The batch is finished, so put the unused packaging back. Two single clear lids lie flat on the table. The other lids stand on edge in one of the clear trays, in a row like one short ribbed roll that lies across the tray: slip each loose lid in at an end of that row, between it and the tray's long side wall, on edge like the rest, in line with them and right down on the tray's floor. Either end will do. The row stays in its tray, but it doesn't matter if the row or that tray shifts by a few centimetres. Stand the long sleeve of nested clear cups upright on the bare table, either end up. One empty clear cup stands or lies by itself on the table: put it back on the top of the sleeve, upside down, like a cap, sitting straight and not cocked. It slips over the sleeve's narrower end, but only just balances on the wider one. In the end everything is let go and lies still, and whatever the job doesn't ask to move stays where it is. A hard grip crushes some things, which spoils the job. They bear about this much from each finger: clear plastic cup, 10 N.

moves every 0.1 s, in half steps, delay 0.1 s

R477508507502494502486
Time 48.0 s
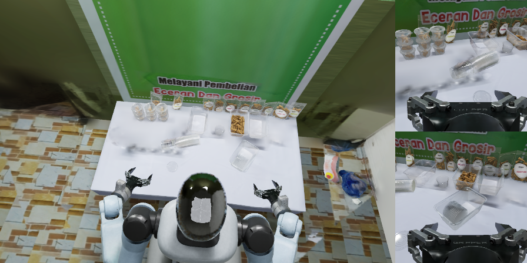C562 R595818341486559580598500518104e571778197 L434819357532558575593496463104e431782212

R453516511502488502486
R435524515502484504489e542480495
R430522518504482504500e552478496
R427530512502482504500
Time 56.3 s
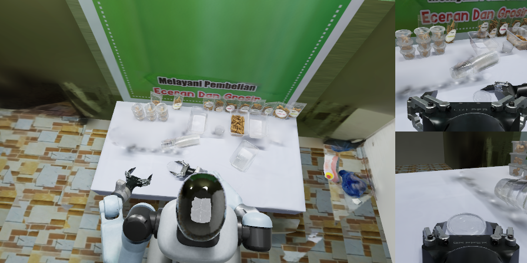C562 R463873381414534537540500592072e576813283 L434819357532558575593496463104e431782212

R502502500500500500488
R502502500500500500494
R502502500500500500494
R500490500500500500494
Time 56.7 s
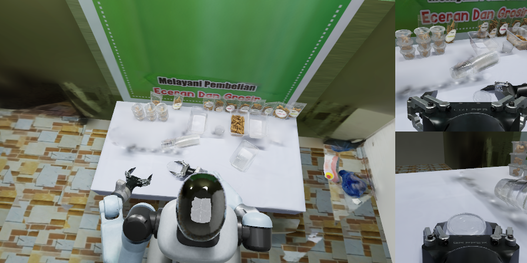C562 R464873381414534537539499592071e576813283 L434819357532558575593496463104e431782212

R500478500500500500504
R510456499
R520440500500500500500
R542444501496500496500e558484497
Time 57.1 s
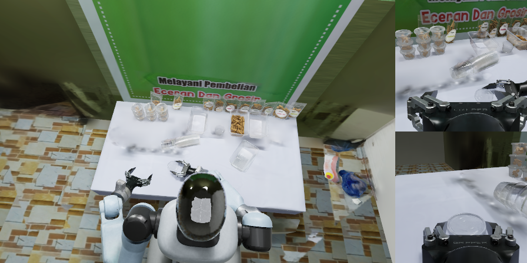C562 R466869380414535537539500592071e579812282 L434819357532558575593496463104e431782212

R554452500493498493500e563480503
R563460501493496491500
R534466502
R539470506498494496500
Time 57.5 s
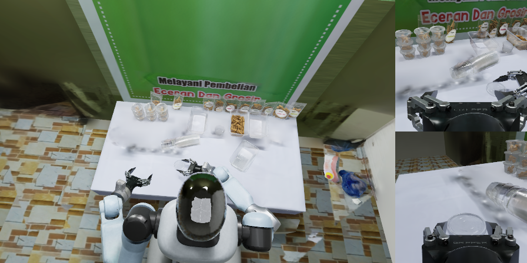C562 R477862380416542534539503592071e591808282 L434819357532558575593496463104e431782212

R552476498489488493500
R571470508489488493500
R569468508491490493500
R569474504491490491500
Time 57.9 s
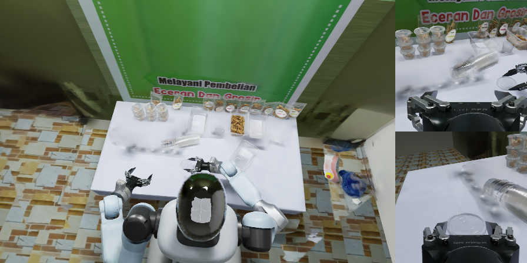C562 R488858379415548524532509594071e599804285 L434819357532558575593496463104e431782212

R567474504491488491500
R569474506491490491500
R569476506491490489500e529474521
R569478504491490489500e527472523
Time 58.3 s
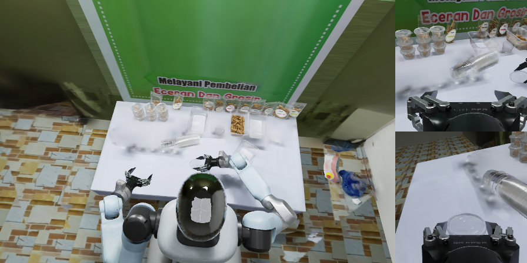C562 R503854378418555512525515596071e607797290 L434819357532558575593496463104e431782212

R569476506493490489500
R575480505490490487500
R571482502490490487500
R569484504492490485500
